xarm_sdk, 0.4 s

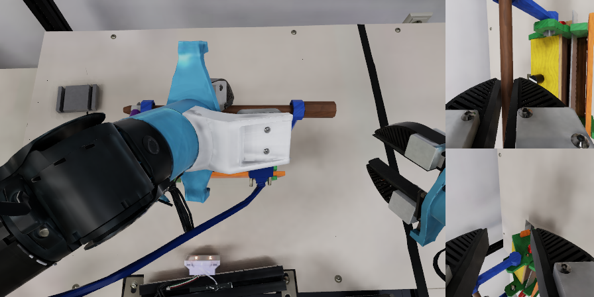R 242 -258 210, 76 32 -56, -58 -5 -81, 45. L 289 -40 258, 57 -35 -75, -79 2 -61, 12. Camera 105 -31 619, 34 -1 -94, -3 -100 0
right.set_servo_cartesian([242.4, -258.3, 210.3, -124.8, 8.6, -73.1])
right.set_gripper_position(399)
left.set_servo_cartesian([289.0, -39.8, 257.7, -140.7, -15.3, -103.8])
left.set_gripper_position(104)

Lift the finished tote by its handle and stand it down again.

right.set_servo_cartesian([242.5, -258.6, 210.5, -124.8, 8.7, -73.1])
left.set_servo_cartesian([289.1, -40.7, 229.8, -140.8, -15.4, -103.7])
left.set_gripper_position(0)
